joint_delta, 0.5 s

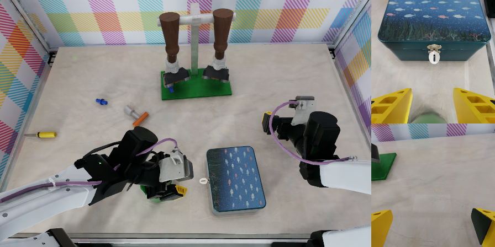R joints 1 91 22 43 -4 3, 384 -292 68, 90 7 -43, 4 -100 -7, 94. L joints -43 78 36 -9 30 30, 180 23 80, 5 -73 -68, -100 -9 2, 48. Camera 1 -3 701, 49 2 -87, 0 -100 -2

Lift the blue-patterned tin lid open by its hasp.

L497504515505507497499
